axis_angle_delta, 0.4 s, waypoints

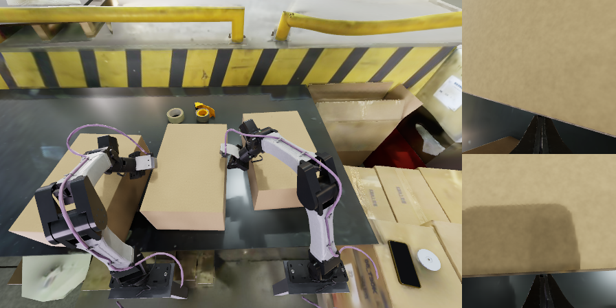R 382 -9 153, 0 62 -78, 99 -8 -6, 0. L 386 319 163, 44 -56 -70, -89 -14 -44, 0. Camera -98 -6 839, 63 -1 -78, -2 -100 0

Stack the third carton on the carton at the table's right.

right position: -0.1 -0.1 0.7; rotation: 0.77 -0.63 -0.15 0.6
left position: 0.0 0.0 -0.2; rotation: -0.07 0.47 -0.88 0.2
